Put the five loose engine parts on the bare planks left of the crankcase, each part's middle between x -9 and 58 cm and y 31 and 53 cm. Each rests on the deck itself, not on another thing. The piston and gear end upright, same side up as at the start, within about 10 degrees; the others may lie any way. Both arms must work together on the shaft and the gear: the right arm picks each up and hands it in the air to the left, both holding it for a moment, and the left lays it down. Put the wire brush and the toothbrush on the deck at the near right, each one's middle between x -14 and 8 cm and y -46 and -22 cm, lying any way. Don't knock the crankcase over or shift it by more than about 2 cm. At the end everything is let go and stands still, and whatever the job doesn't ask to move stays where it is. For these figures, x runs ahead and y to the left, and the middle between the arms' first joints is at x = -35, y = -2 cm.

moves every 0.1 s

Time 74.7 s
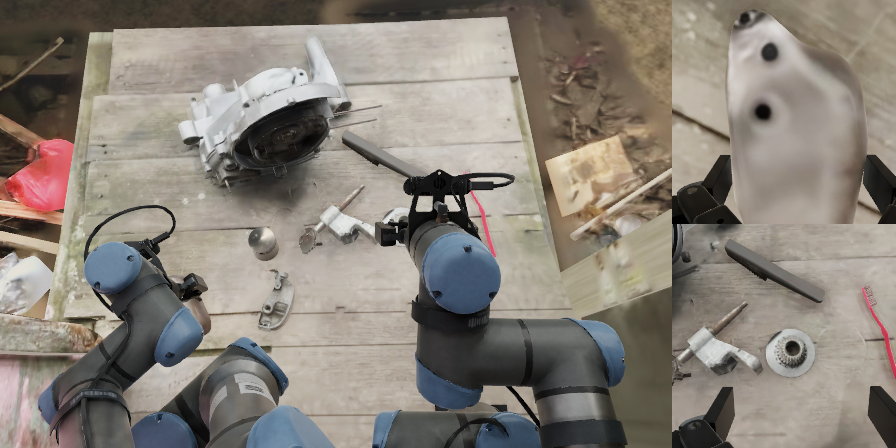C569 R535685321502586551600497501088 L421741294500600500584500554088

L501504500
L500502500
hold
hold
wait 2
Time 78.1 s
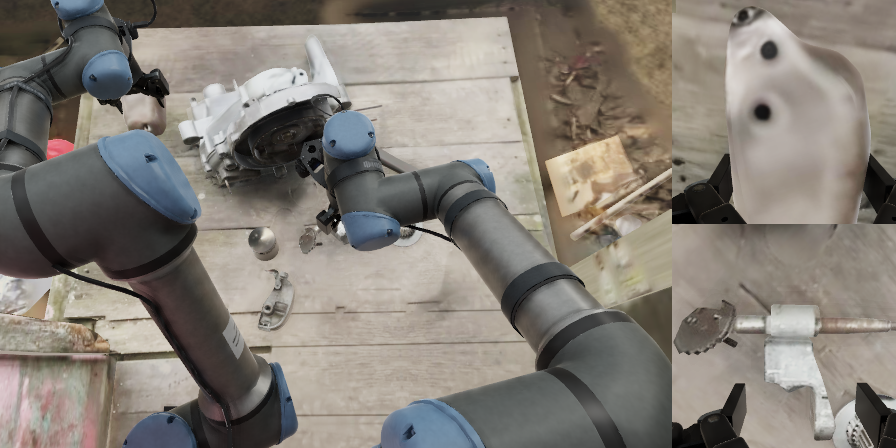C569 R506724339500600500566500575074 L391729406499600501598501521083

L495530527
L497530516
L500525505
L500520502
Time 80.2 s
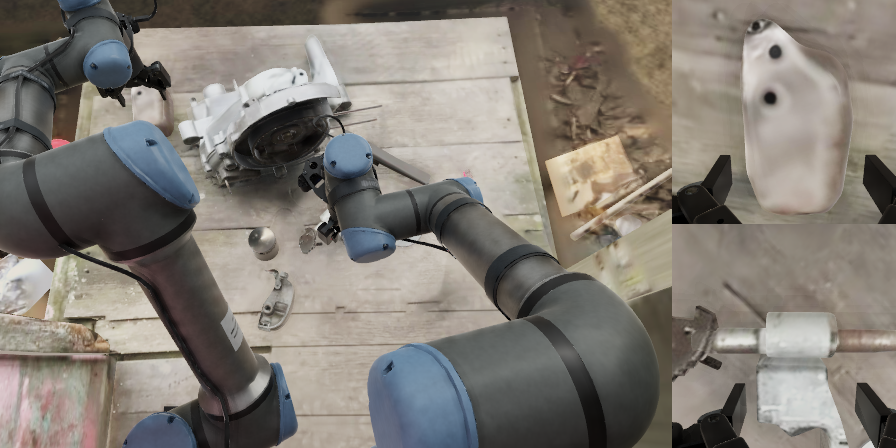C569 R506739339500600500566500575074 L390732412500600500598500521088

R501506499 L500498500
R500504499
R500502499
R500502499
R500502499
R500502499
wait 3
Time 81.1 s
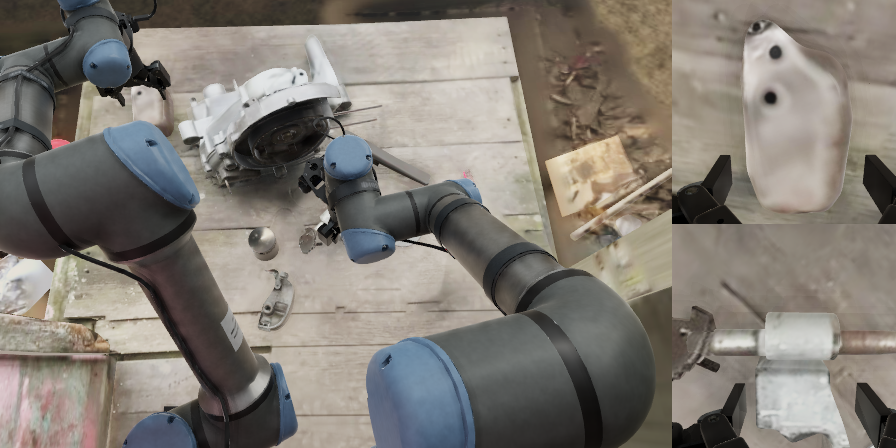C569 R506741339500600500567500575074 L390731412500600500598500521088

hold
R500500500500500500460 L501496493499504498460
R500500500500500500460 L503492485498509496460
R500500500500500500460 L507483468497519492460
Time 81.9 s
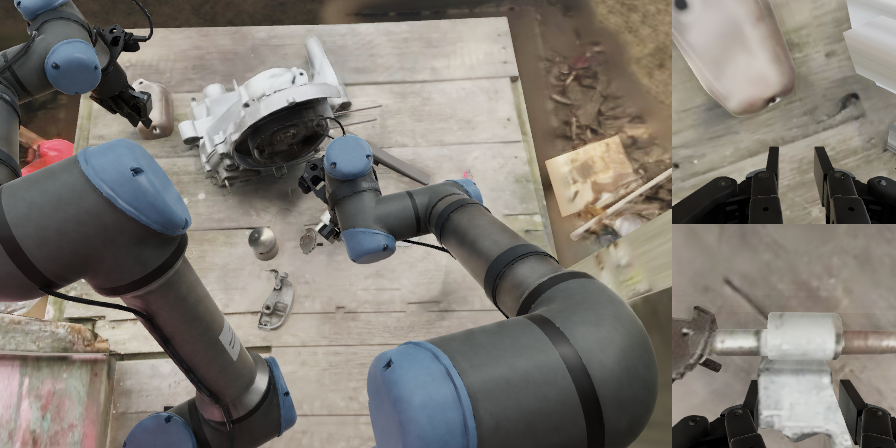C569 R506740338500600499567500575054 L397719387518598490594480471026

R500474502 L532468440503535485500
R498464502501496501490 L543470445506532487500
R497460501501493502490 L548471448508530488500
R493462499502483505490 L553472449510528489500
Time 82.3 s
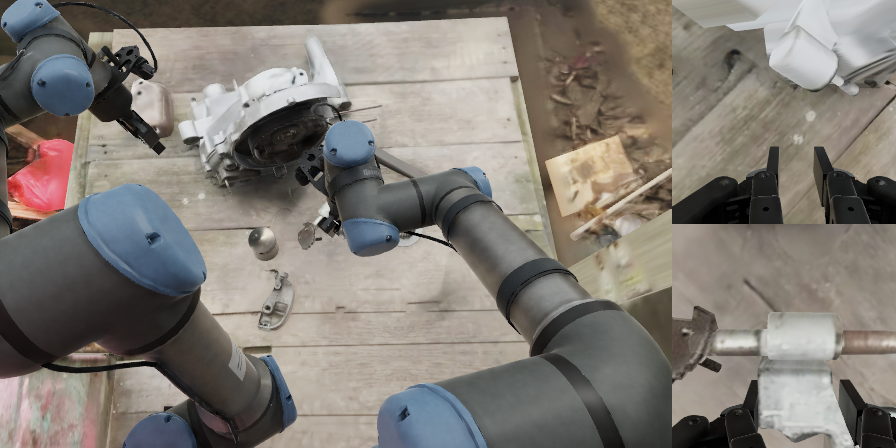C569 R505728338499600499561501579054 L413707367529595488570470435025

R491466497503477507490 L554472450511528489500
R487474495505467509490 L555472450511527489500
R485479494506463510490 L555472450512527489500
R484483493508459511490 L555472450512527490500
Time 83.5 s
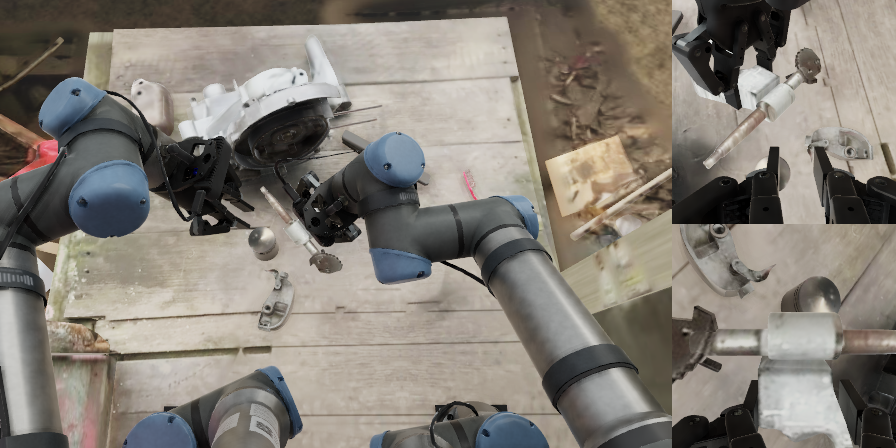C569 R488708330457590507433463565054 L465681320551586492484500401025

R484483493521463508490 L504498497
R486485495520468507490
R487486495519472507490
R491490497514481505490
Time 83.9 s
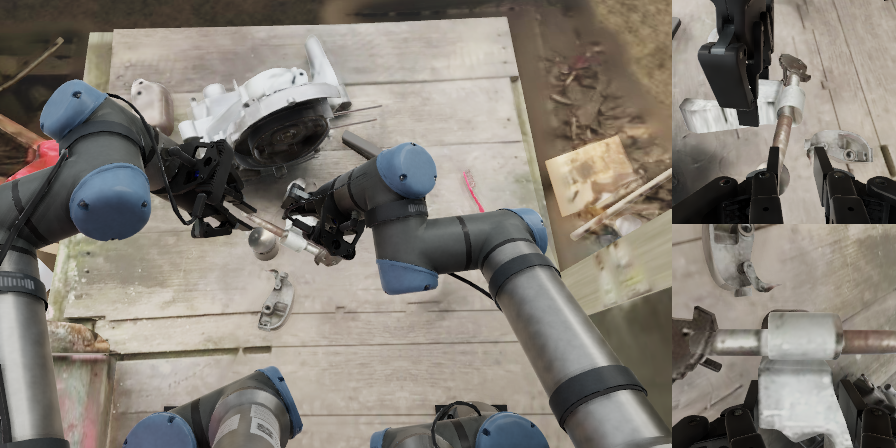C569 R482703328446583509420445523054 L465681319551586492483500401025

R494492498510487503490
R498496500504495501490
R500497500502498500490
hold
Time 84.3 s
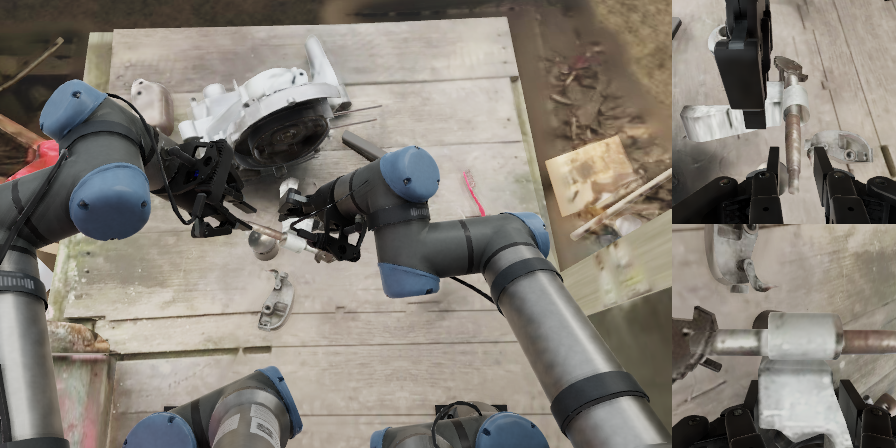C569 R481701327444582509419443514054 L465681320551586492484500401025

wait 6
L502503499
L504506499
L509513498
L512517498
L514521497501501500500
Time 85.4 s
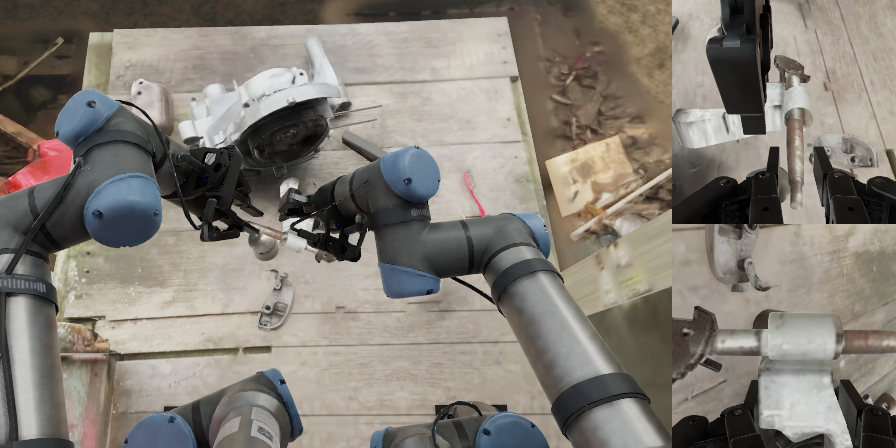C569 R482701327444582509419443513054 L468685319551586492484501401025

L514522497
L513521496
L512519497
L510516497
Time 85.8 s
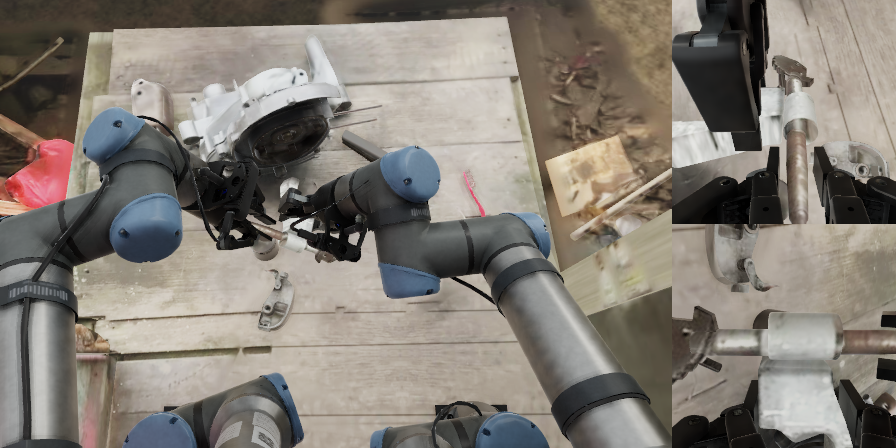C569 R482701327444582509419443513054 L473692319551586493483502401025

L508513498
L506509498
L504507499
L503504499
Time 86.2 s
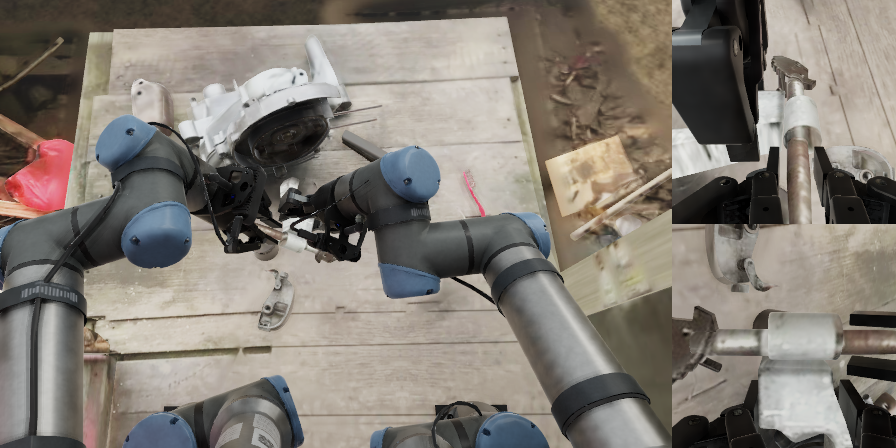C569 R482701327444582509419443513054 L474695318551586493483502401025

L501502499
hold
hold
hold
L501501499500500500475
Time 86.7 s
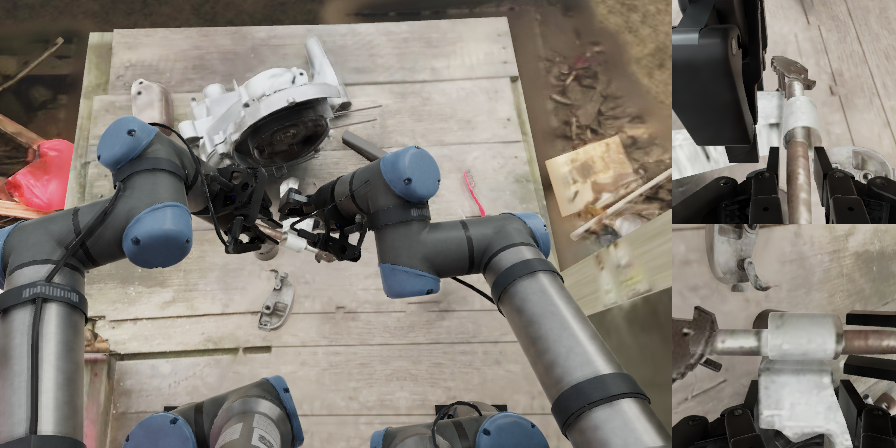C569 R482701327444582509419443513054 L475696318551586492483502401025

L500500499500500500475
L500500500500500500476
L500500500500501500484
L500500500500501500484
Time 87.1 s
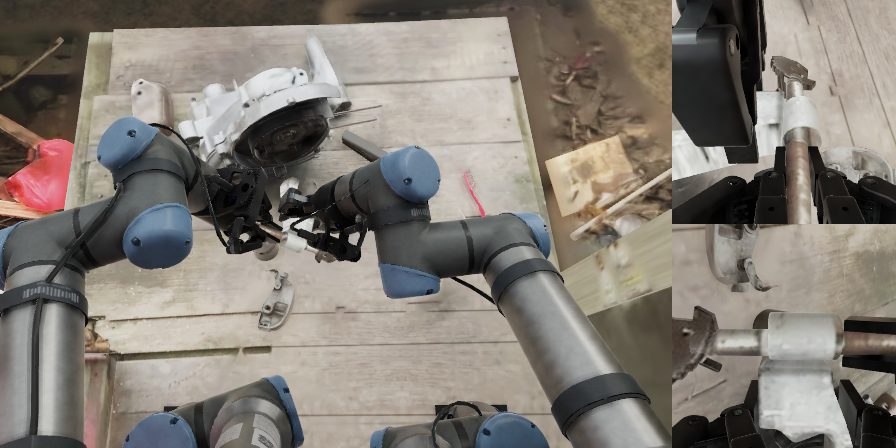C569 R482701327444582509419443513054 L475696318551586492483502402017

L500500500500500500484
hold
hold
hold
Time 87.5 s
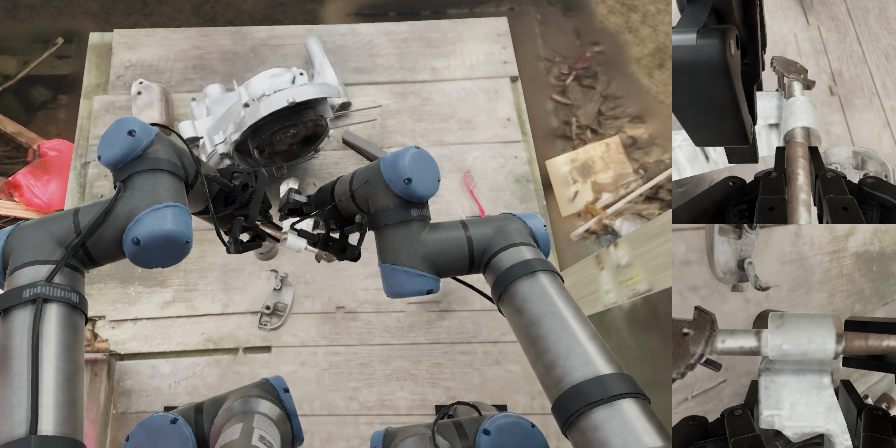C569 R482701327444582509419443513054 L475696318551586492483502402017

hold
R500500500500500500514
R500500500500500500510
R502496499500500500510
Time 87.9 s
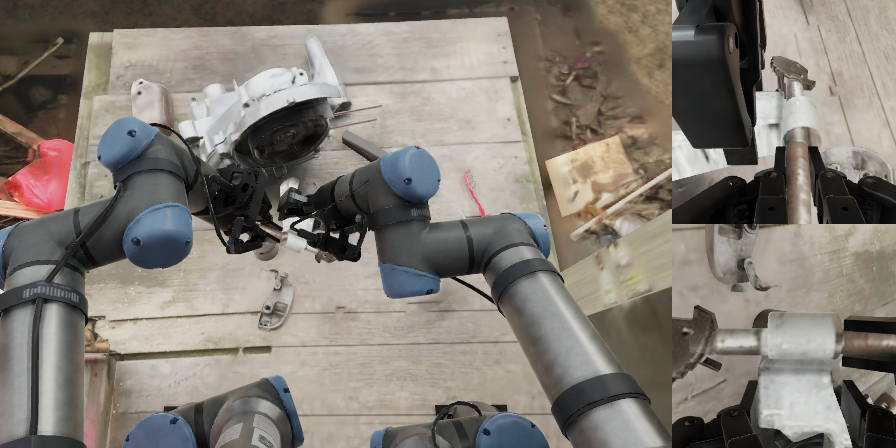C569 R482701327444582509419443513061 L475696318551586492483502402017

R505492499500500500507
R513484498
R518480498
R529484500499500496500 L493501501501504501490
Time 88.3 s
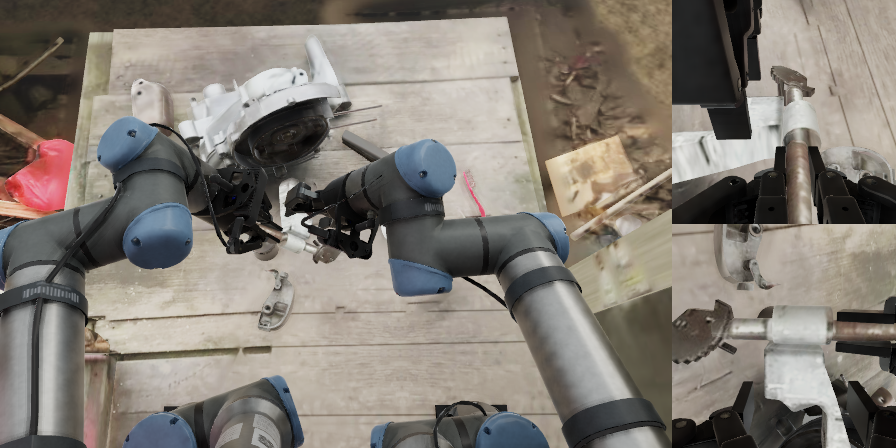C569 R487695327444582509419443513064 L474696318551586492482502402017

R536492503498501493500 L485501502501508502490
R546511509497502487500 L468503504502516505490
R551525513496502484500 L456504506502521506490
R556539516495502480500 L440507508503530507490
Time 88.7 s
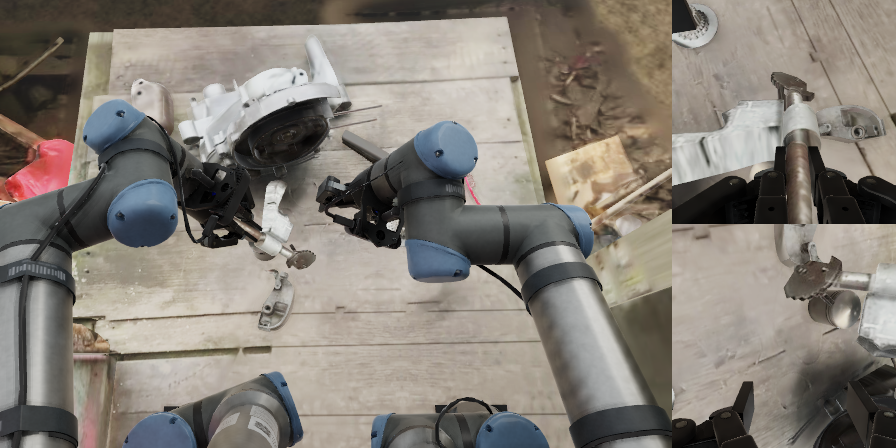C569 R501698330456589508412455517064 L465697319545588486466502406017

R558544517495502480500 L432508509502534507490
R558547518495503479500 L426508509500538506490
R558547519495503479500 L426508509498537505490
R552541516495503481500 L426507509497538502490
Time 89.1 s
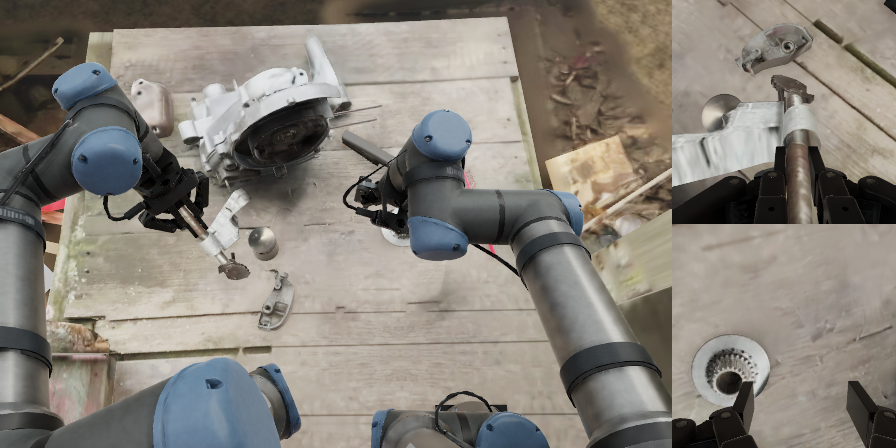C569 R525716338485599503404484522064 L436700322526591468424498435017

R546536514496502484500 L426508509495538501490
R532525509498502489500 L426507509493538499490
R522519507498501492500 L426508510491537499490
R510509502499501496500 L430510509490534497490
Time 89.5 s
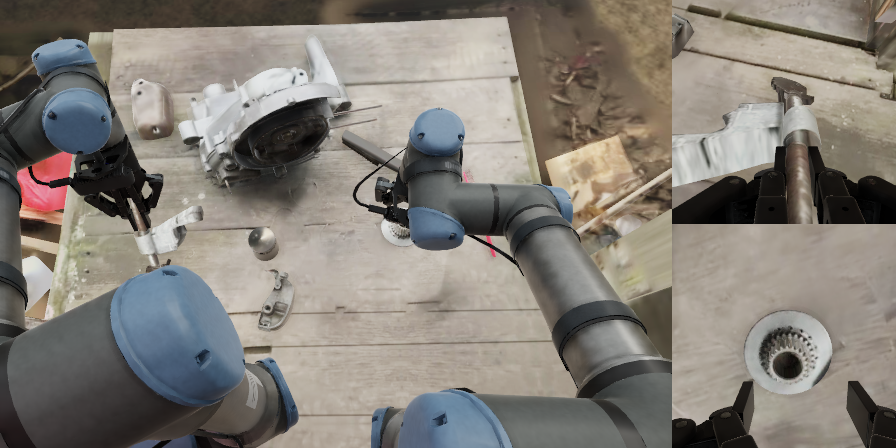C569 R536724342498600501403498524064 L412703325509588454404496473017

R504505500 L435513509489531496490
L449521507489524496490
R499501499 L461528507489518497490
R499501499 L479538507489510499490
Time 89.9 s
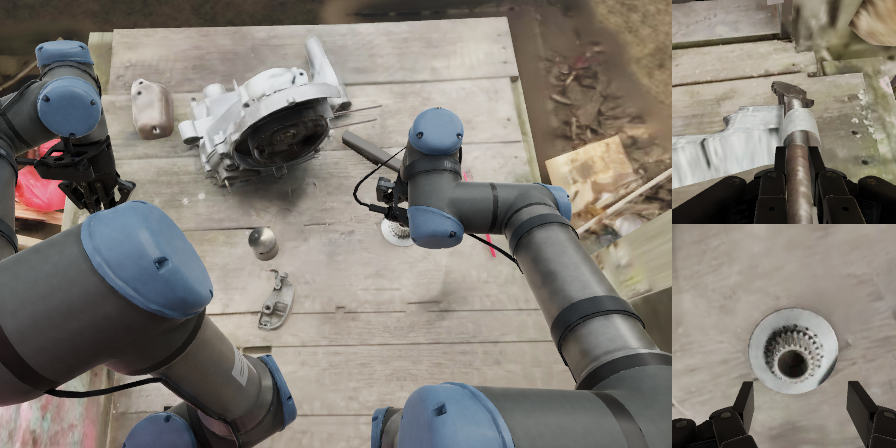C569 R537725342500600501403500525064 L392710327496581441400499506017

L489542507489505500490
L498543508487502501490
L500540509484501502490
L501534510481500503490
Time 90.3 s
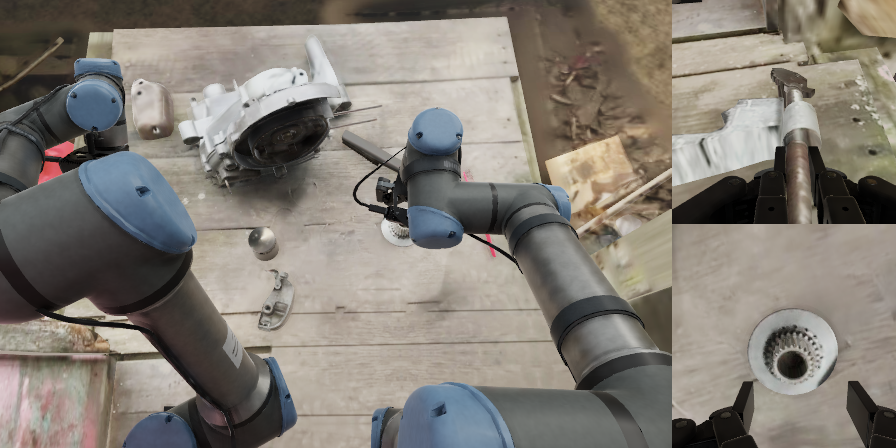C569 R537725342500600500403500525064 L389725330493570429401501511017

L501529509480500503490
L500524508481500502490
L501521506483501502490
L500516504487500502490
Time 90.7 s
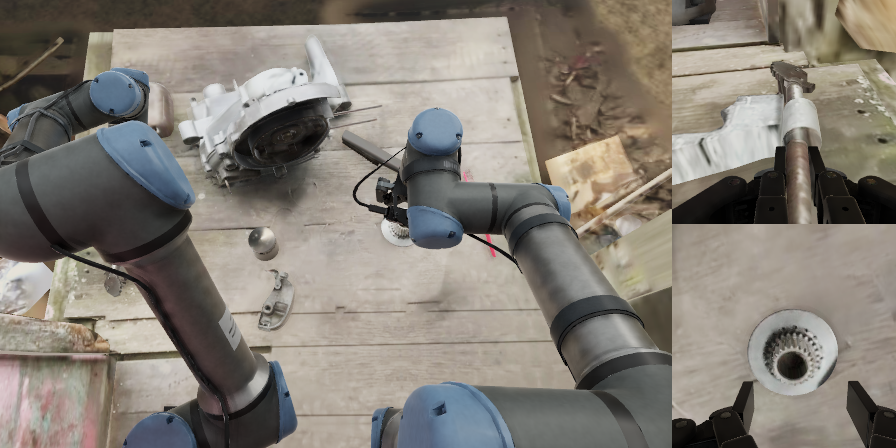C569 R537725342500600500403500525064 L390735333491550414401501510017

L501513503490501502490
L500509502494500501490
L500507502496501500490
L499503501
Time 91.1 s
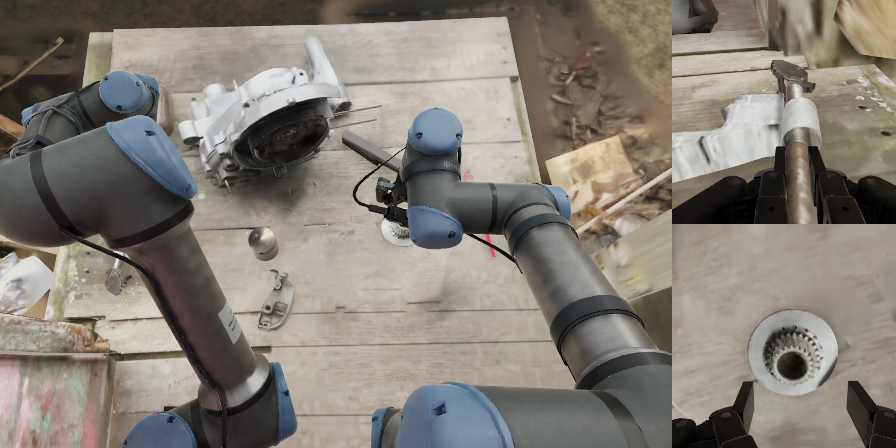C569 R537725342500600500403500525064 L390738333490541409401500511017

L500502501
hold
hold
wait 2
R500504499 L500500500500500501520
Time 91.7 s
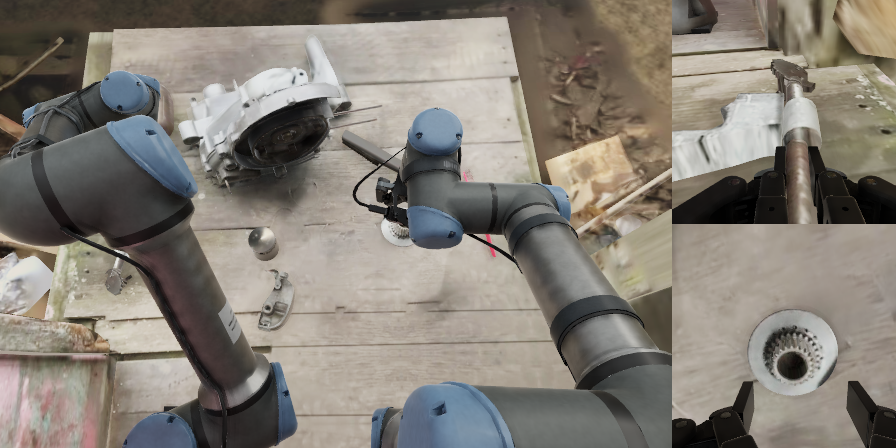C569 R537725342500600500403500525064 L390739333490541409401501511017

R501508498 L499500500500500501520
R501514498 L500497501500500500520
R501518499 L500495502500500500511
R501523499 L500488504
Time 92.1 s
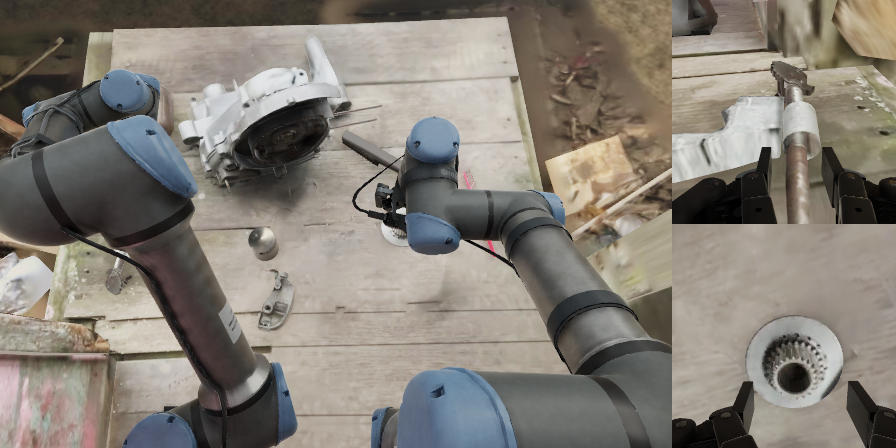C569 R537731341500600500403500525064 L390738334490541409401500511037

R501525499 L500482506
R501521499 L501472509
R501517500 L502467510
R501510500 L502467510
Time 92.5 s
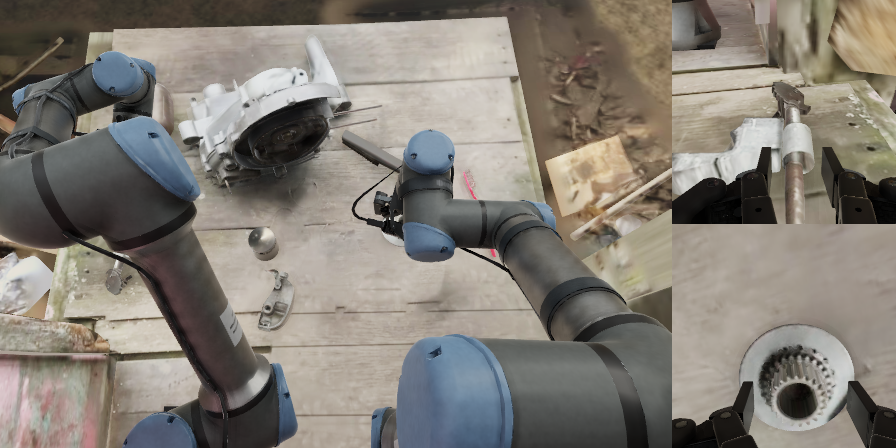C569 R537738340500600500403500525064 L390728337490541409401500511037

R501507501 L501470509
R501503501 L501477506
R501501501 L501482505
L501491502
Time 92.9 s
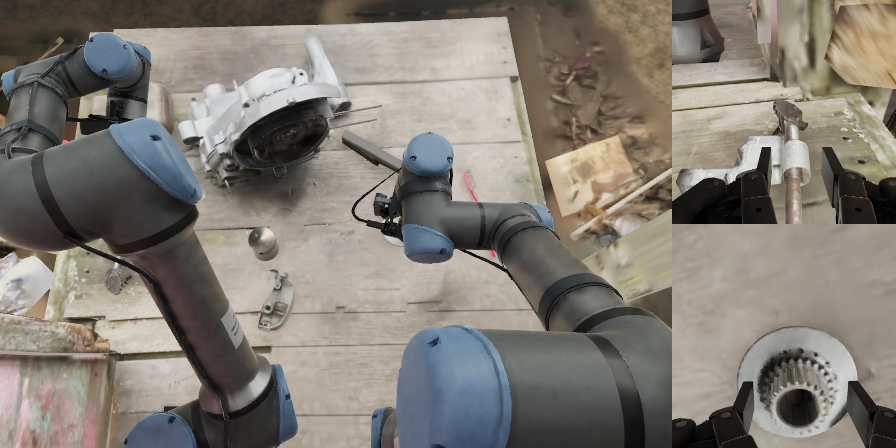C569 R537740340500600500403500525064 L390721339490541409401500511037

L500496501
hold
hold
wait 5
R500500500500500500460 L507496498502497502524
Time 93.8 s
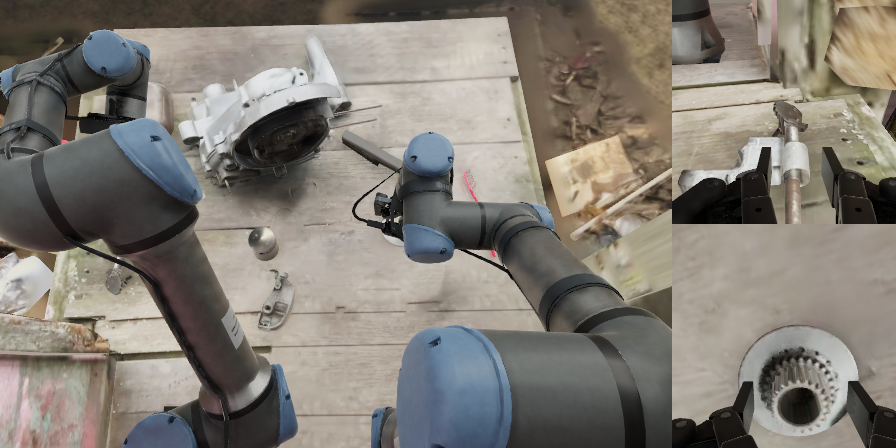C569 R537740341500600500403500525064 L390720339490541409401500511037

R500500500500499500460 L513492497505495503524
R500500500500499500460 L529484493512489507523
R500500500500500500460 L540479490516486509511
R500496500500501500462 L555471486521478512500
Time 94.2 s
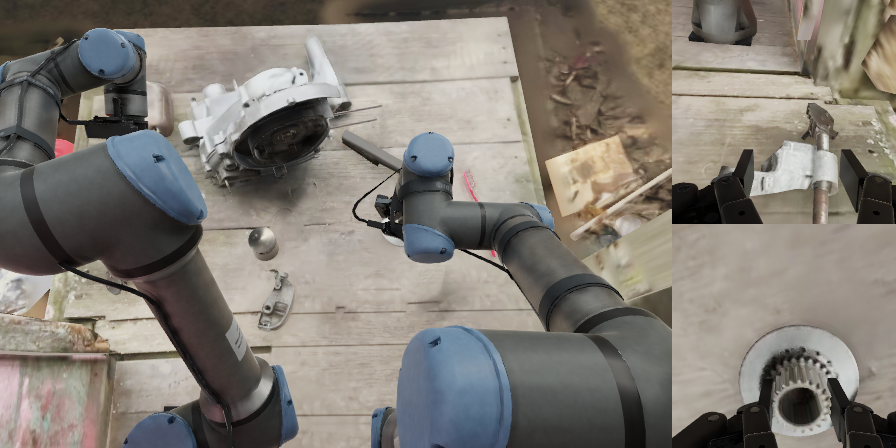C569 R537740340500600500403500524038 L402714336499554416401490495061

R500493500500500500462 L561467485522474512500
R500481501500500500462 L565464483522469511500
R500471501 L565464483520469509500
R492460499501500502490 L565464483517467506500
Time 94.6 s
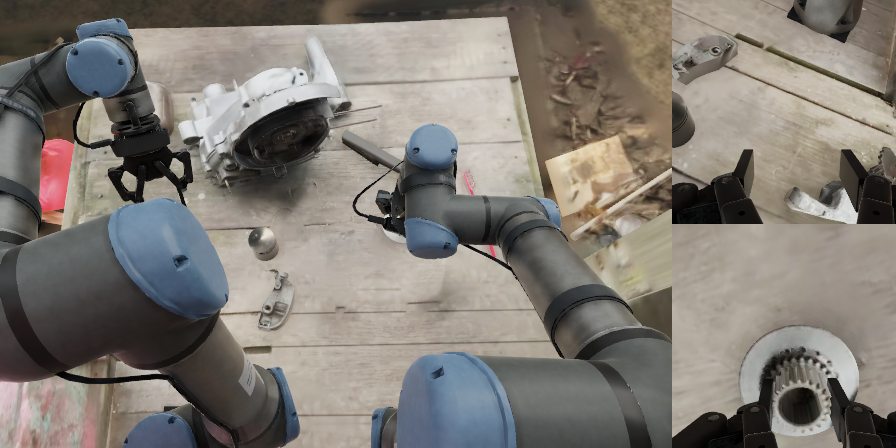C569 R537732340499600500403500525038 L425701330519575437413483454061

R483457496502500505490 L565463484516465505500
R464458490504501510490 L565463484514464502500
R452461486505501513490 L565464484512463500500
R438466481506502517490 L558468486509467497500
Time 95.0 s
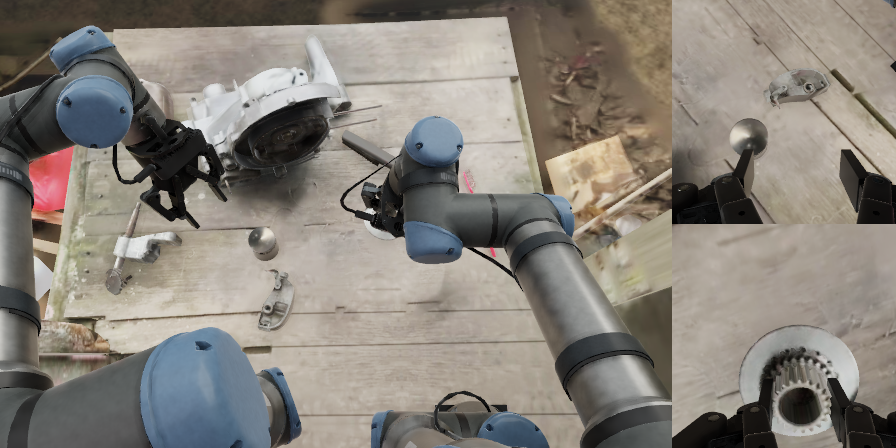C569 R524717336487599505404486526038 L450687325540585465444492418061

R432469479506502519490 L551471488507470495500
R427471478507502520490 L535479491504480496500
R427470478507502520490 L525485494502486497500
R427471478507502520490 L511494497501494498500
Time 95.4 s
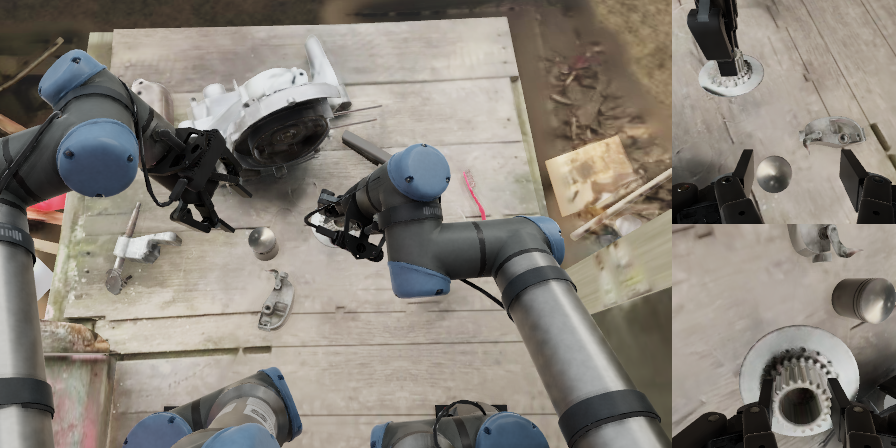C569 R498706328462592514412460527038 L462680322551584481466499406061

R428470477506502520490 L505498499501497499500
R435474479505501518490
R442476481504501517490
R458484487503501512490
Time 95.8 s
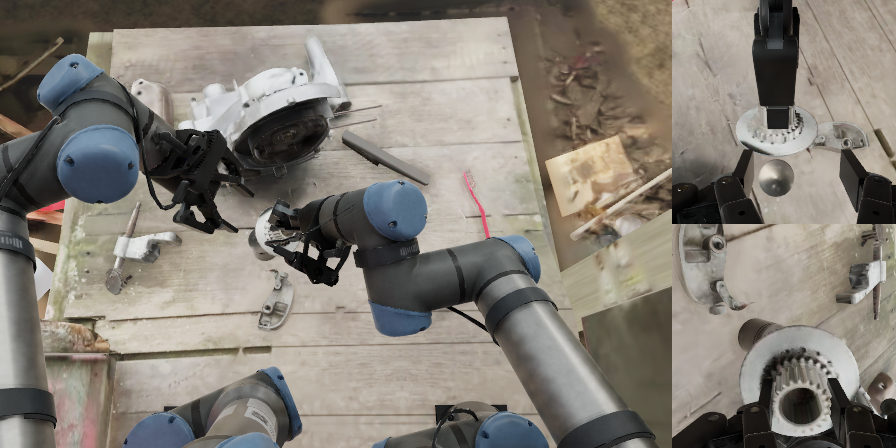C569 R475696321443580520424440526038 L463680322551584482468500405061

R470489490502501508490
R487496496501500503490
R494498497
hold
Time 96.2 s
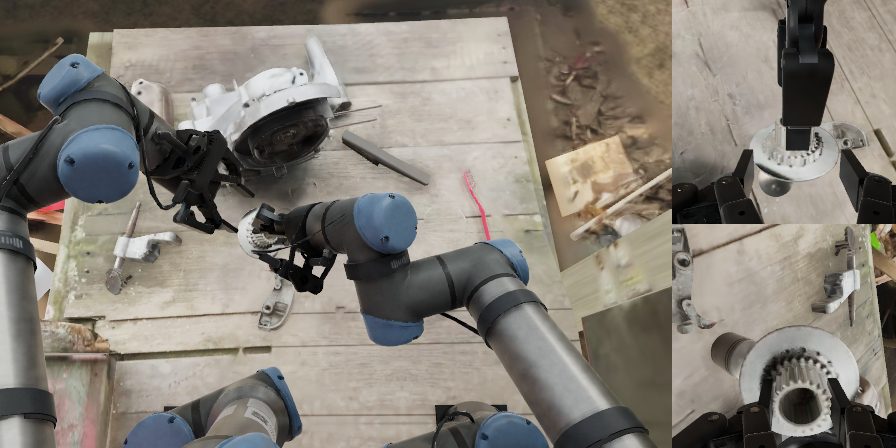C569 R470694319439577521428436525038 L463680321551584482467500405061

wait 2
L502503499
L505506498
L509512496
L512515495501501500500
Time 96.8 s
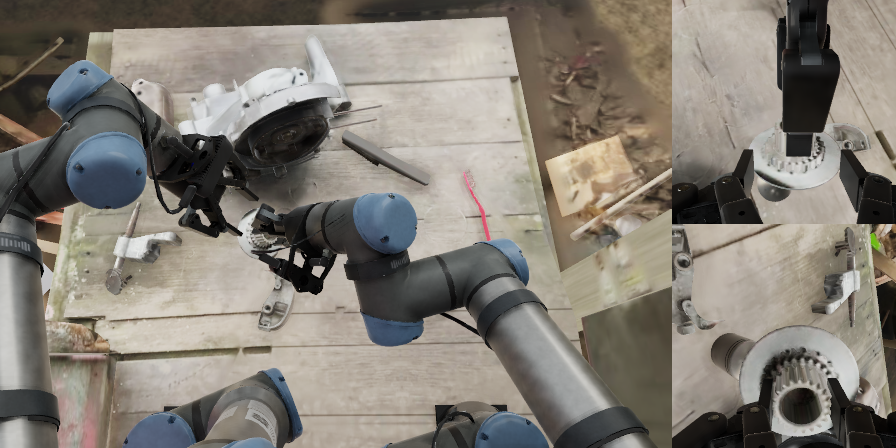C569 R470694319439577521428436525038 L464682321551584482467500406061

L514518494
L514519494
L513519495
L512518496
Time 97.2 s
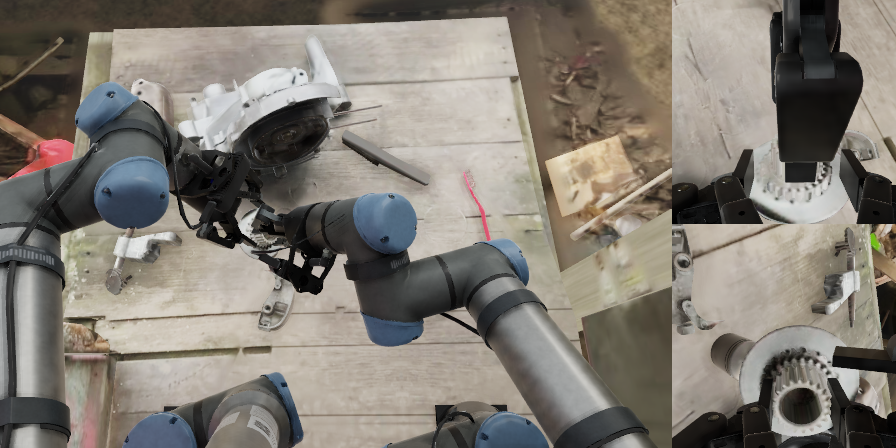C569 R469694319439577521428436525038 L470690319551584482466500406061

L510514497
L508512497
L505508498
L504505499
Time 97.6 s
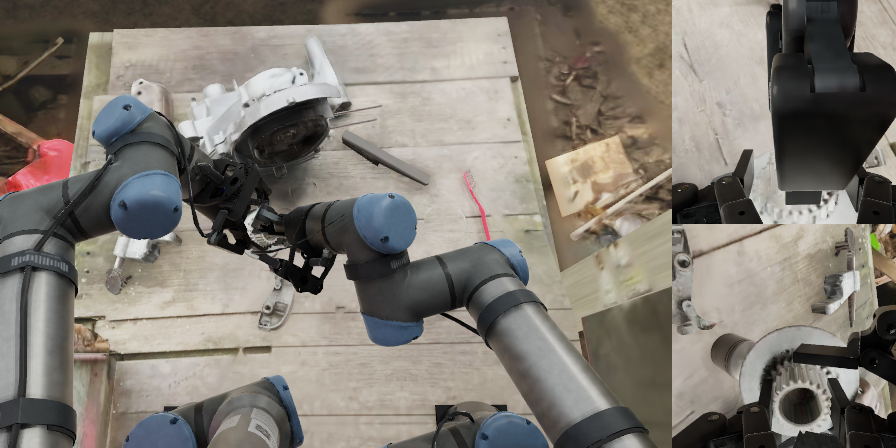C569 R469694319439577521428436525038 L472694318551584482466501406061

L502502500
hold
hold
hold
hold
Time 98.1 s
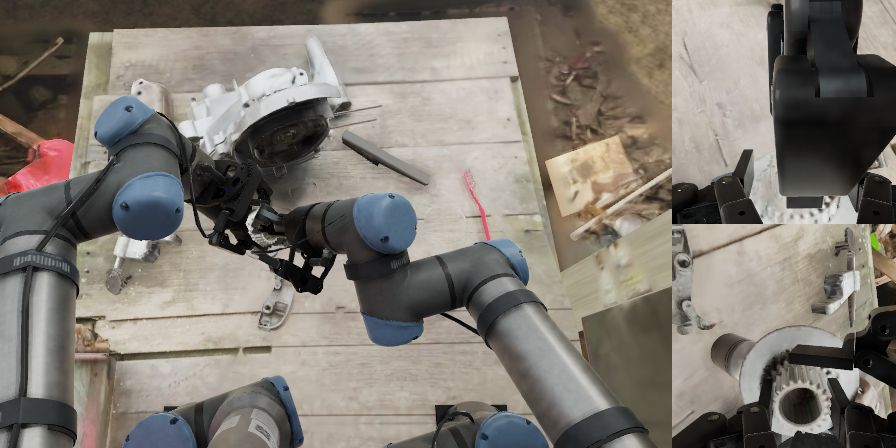C569 R469694319439577521428436525038 L473694318551584482466501406061

L500500500500500500460
L500500500500500500460
L500500500500500500460
L500500500500500500460
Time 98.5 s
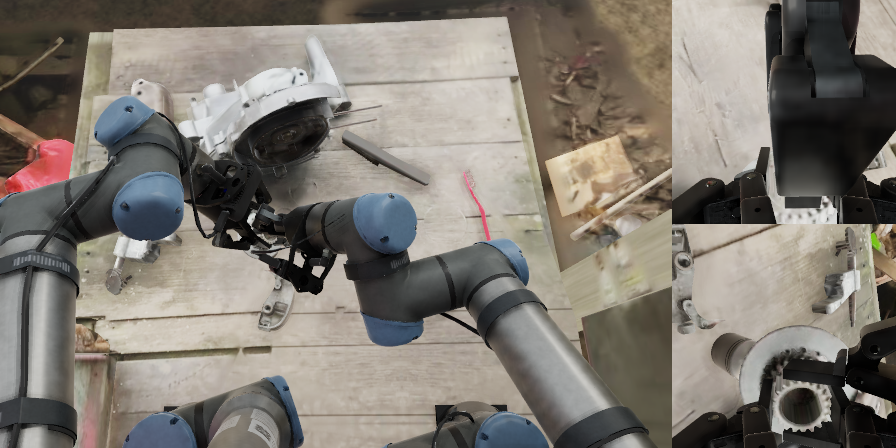C569 R470694319440577521427436525038 L473694318551584482466500406038

L500500501500500500463
L500500501500500500463
L500500501500500500463
hold
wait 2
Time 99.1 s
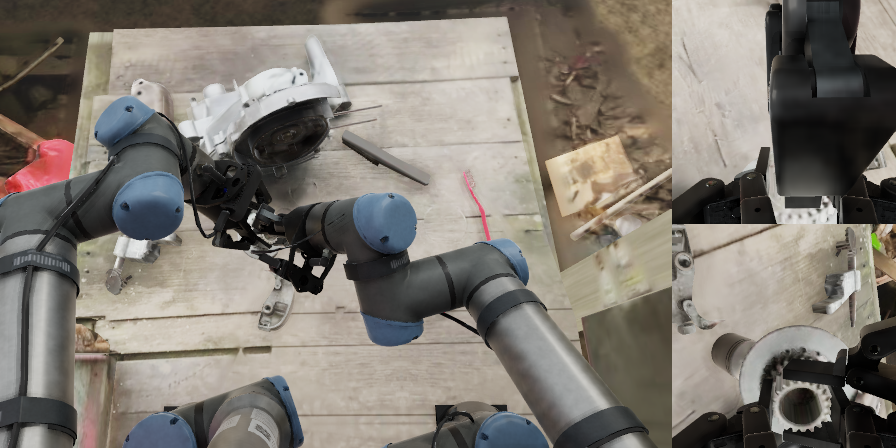C569 R470695319440577521427436525038 L473694318551584482466500406038

R500499500500500500514
R500499500500500500511 L500499501
R503495499500500500511
R506492498500500500508
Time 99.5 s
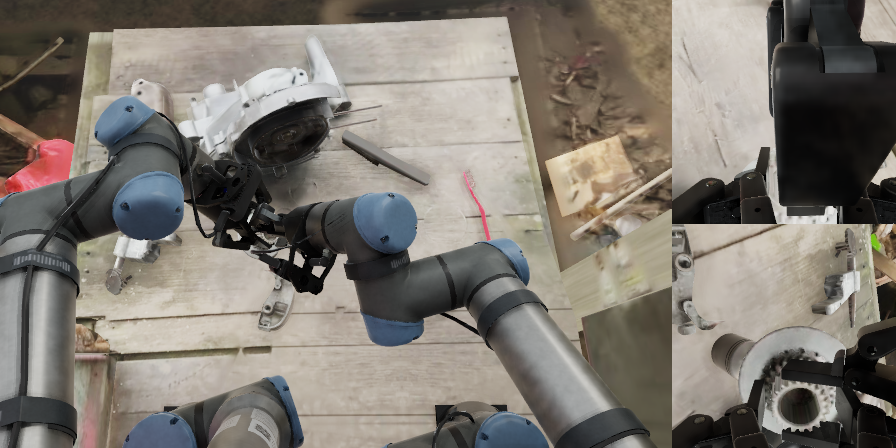C569 R470694319440577521427436525050 L473694318551584482466500406038

R515484497501499500500
R521480497
R529483506504495496500 L493502502500503500490
R534492515506491493500 L486504505499505500490
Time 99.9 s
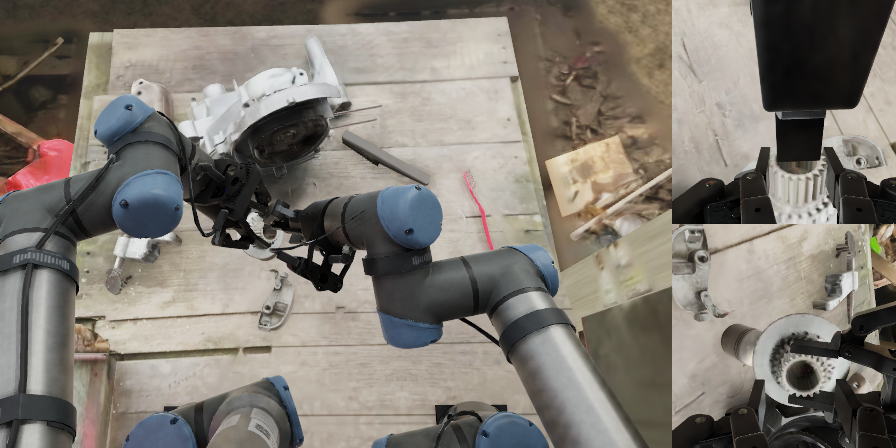C569 R478688319441578521425437520049 L471695318551584481464500407038

R539509531510484488500 L470509510496511501490
R541522541512480486500 L460511514494515502490
R542534551513475483500 L445516519492521502490
R543537553513473483500 L438518522491523501490
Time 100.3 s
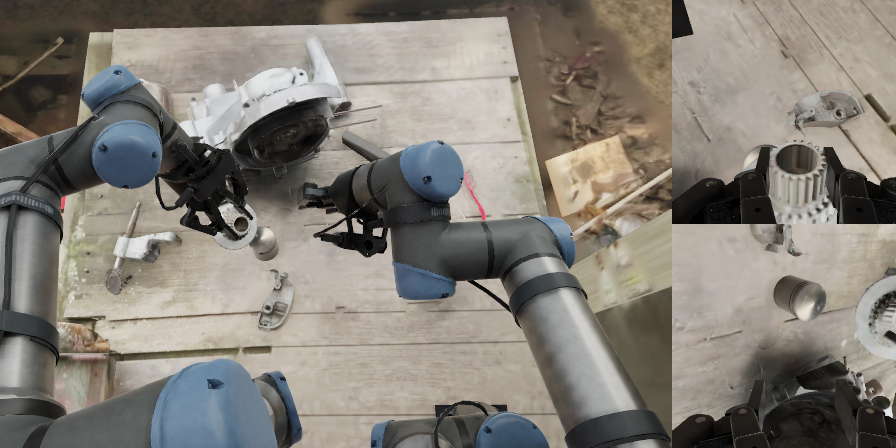C569 R491694332449584519414449494049 L459698323545583468449494414038

R544539554512472483500 L432520524489524499490
R544539554511472483500 L432519524489524498490
R544539554510471483500 L432520524488524496490
R543538554509471483500 L433519524487523495490
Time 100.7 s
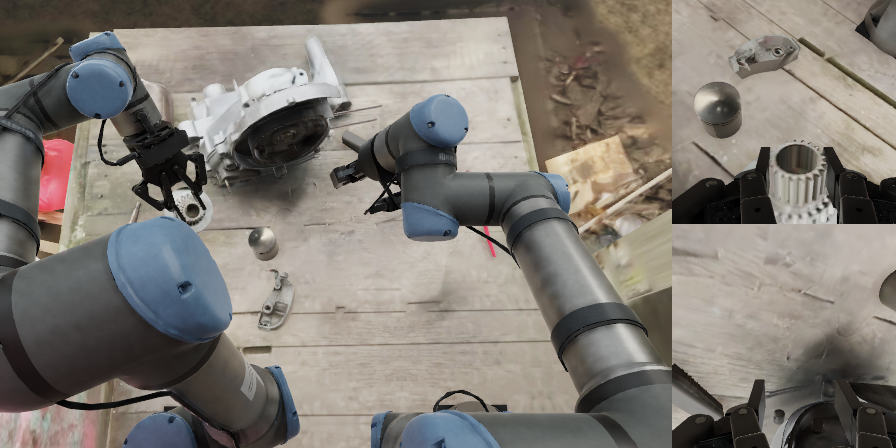C569 R508710355463592515417474451049 L431706333532575441423484438038

R543539554508470484500 L432520524485522493490
R543538554507470484500 L432519524485521492490
R540535549505473486500 L432520524484520490490
R536531543504476487500 L432519524484519490490
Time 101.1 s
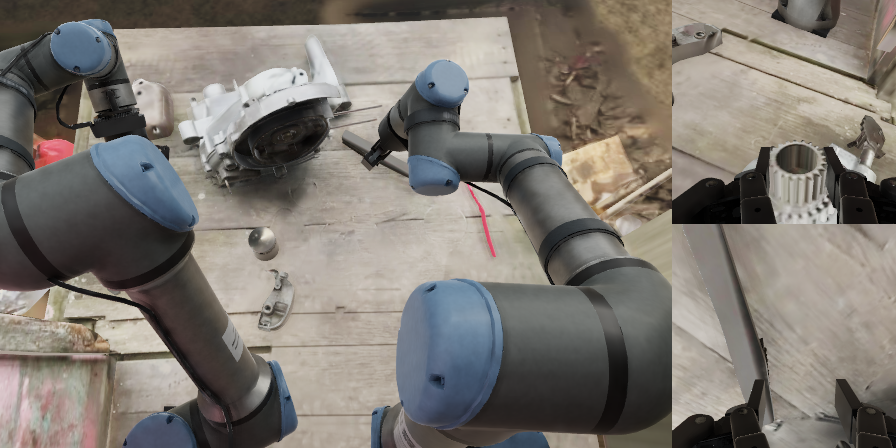C569 R521721372475596512435493424049 L409712340522561424409484461038

R525523530502483491500 L432519524483518489490
R518516521501487494500 L432519524483517488490
R509507510500495497500 L440522521484515488490
R505504504 L447524519485512489490
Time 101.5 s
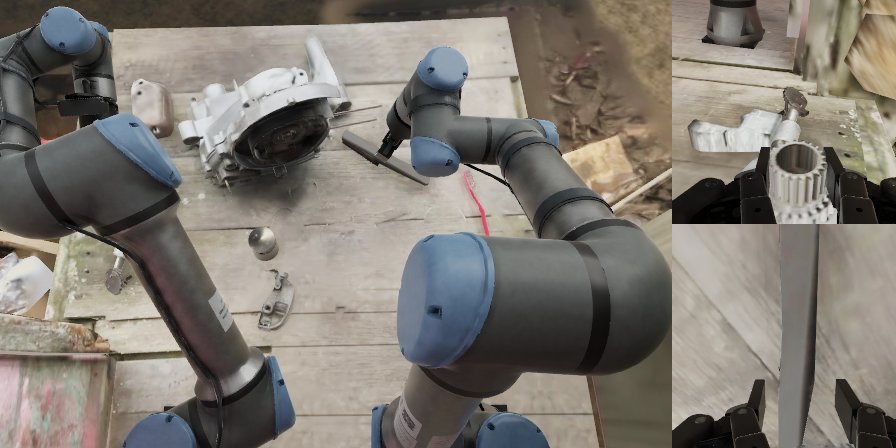C569 R528728381482598511449500414049 L382721350510538408401494487038

R501501500 L462528513489508492490
R500501500 L472531509492505494490
L487531503496502497490
L494529501
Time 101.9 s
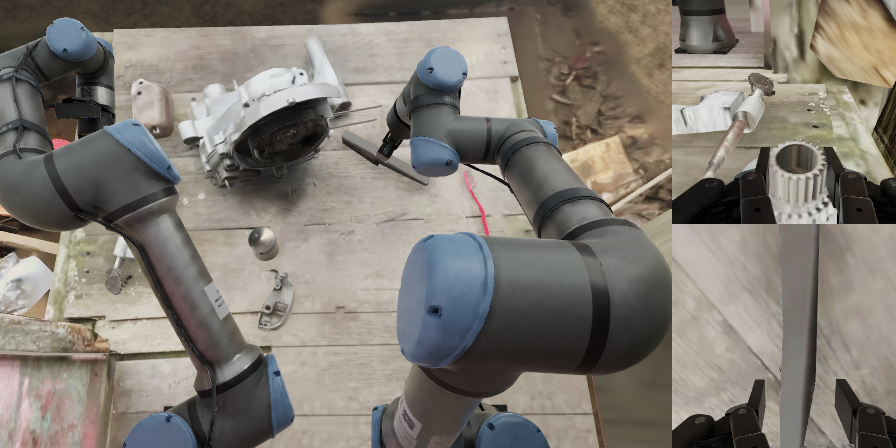C569 R528728381482598511449500414049 L373730353506529405400500493038

L499522499
L499516499
L499509499
L499506499
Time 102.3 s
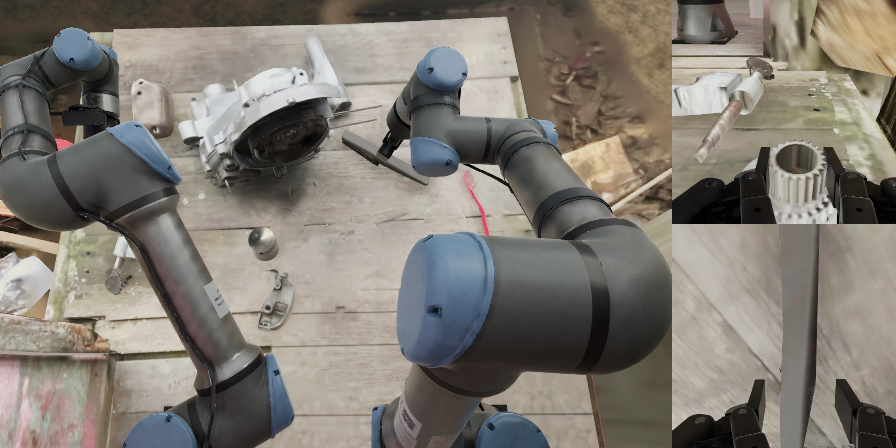C569 R528728381482598511449500414049 L373737353506529405400500493038

L500503499
L500502499
hold
hold
hold
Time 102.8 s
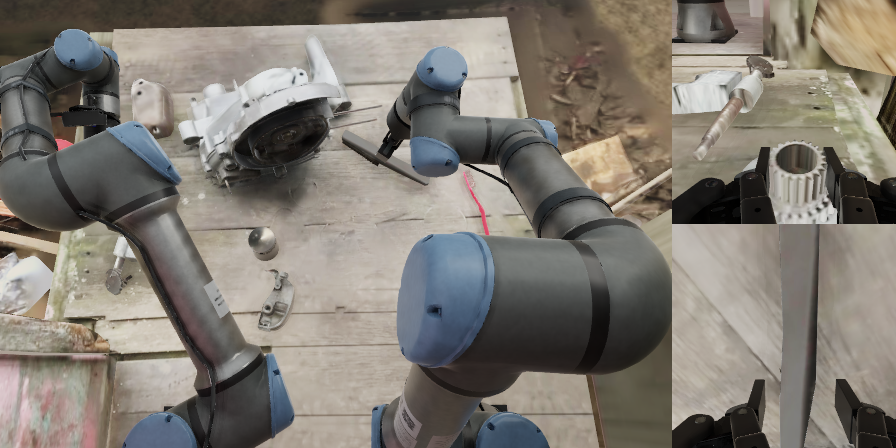C569 R528728381482598511449500414049 L373737353506529405400500493038

R500506500500500500505 L499500500500500500539
R499511500500500500505 L499500500500500500539
R497520501 L499497501500501500539
R496525501 L499493502500501500531
